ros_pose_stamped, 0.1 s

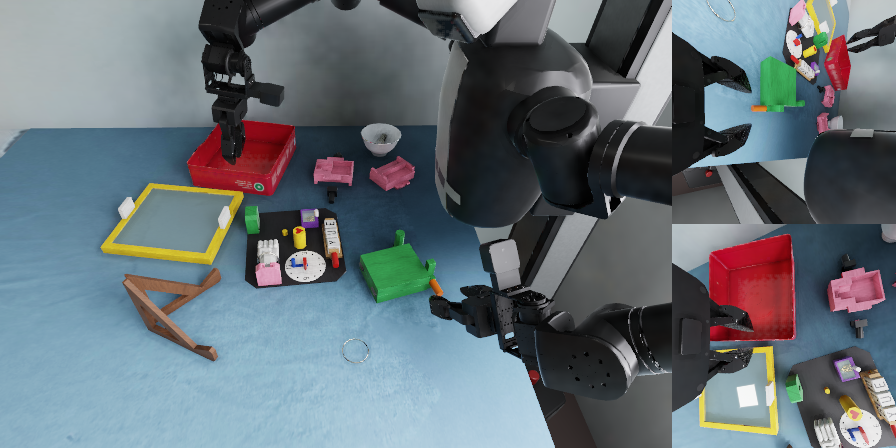R 564 -200 115, 8 -2 -100, 22 98 0, 31. L 85 194 51, 23 -75 -62, -95 -30 0, 59. Camera 315 703 724, -1 -73 -68, -100 1 0
right_pose: {position: {x: 0.5641, y: -0.2001, z: 0.1149}, orientation: {x: 0.110, y: 0.993, z: -0.006, w: 0.042}}
right_gripper: {position: 0.0310}
left_pose: {position: {x: 0.0853, y: 0.1935, z: 0.0511}, orientation: {x: 0.725, y: -0.532, z: 0.352, w: 0.260}}
left_gripper: {position: 0.0595}

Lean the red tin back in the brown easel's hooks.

right_pose: {position: {x: 0.5663, y: -0.1994, z: 0.1046}, orientation: {x: 0.109, y: 0.993, z: -0.005, w: 0.042}}
right_gripper: {position: 0.0297}
left_pose: {position: {x: 0.0855, y: 0.1937, z: 0.0511}, orientation: {x: 0.725, y: -0.532, z: 0.352, w: 0.259}}
left_gripper: {position: 0.0596}
